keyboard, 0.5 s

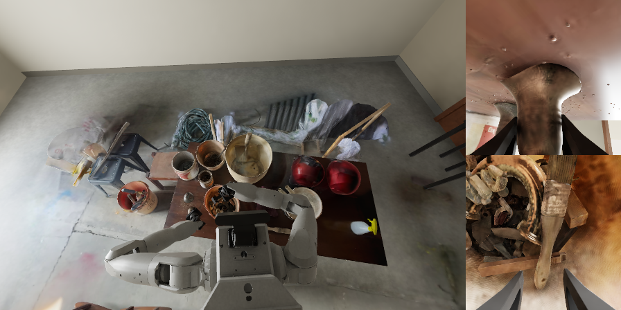R -64 1285 361, -18 98 4, -56 -13 82, 37. L -308 1404 270, -37 80 47, -69 10 -71, 39. Camera 1450, 0 88 47, 100 0 0

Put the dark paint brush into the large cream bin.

R> a5 f38 w7 i1 q4 x3 L> d11 r23 s13 l1 z19
